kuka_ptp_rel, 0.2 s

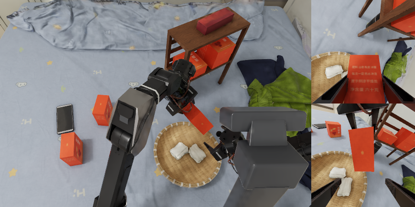R joints 67 97 -49 -10 -47 -4, 272 -47 214, 69 20 -70, 56 -75 34, 81. L joints -36 117 -118 53 -6 -64, 391 40 222, 16 -44 -88, 49 -74 46, 49. Camera 0 194 876, 53 -4 -85, -4 -100 2

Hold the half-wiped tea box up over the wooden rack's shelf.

R: PTP_REL {A1 1.25, A2 0.76, A3 3.58, A4 -12.26, A5 -2.52, A6 -6.64}
L: PTP_REL {A1 -0.05, A2 0.05, A3 -0.43, A4 0.73, A5 0.16, A6 0.01}
L: GRIP(6.4)
